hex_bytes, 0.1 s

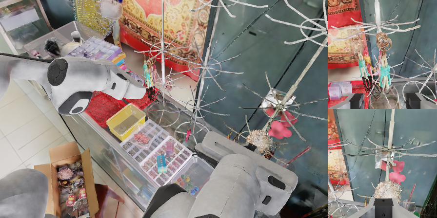R 209 469 252, 52 44 73, 82 -3 -57, 0. L -106 541 565, 56 61 56, 71 1 -71, 48. Camera 888, 0 78 62, 100 0 0

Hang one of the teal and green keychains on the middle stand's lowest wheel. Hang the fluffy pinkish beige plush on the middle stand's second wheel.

7EB82A80B7EF81F803FFF7F88107EB7F58037FE5EE
